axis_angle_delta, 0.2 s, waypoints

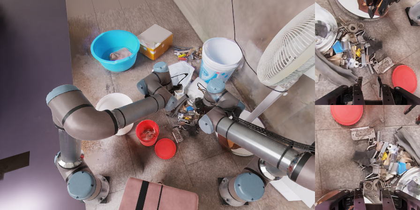R 401 -242 158, 2 -5 -100, 96 26 1, 31. L 453 -55 146, -27 -26 -93, -95 20 22, 34. Camera -94 37 1086, 52 0 -85, 1 -100 0

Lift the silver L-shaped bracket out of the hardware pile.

right position: 0.5 -0.2 -1.5; rotation: 0.41 0.23 -0.88 6.3; gripper: 3.2
left position: 0.0 -3.6 -5.9; rotation: -0.24 0.54 0.81 8.9; gripper: 3.3
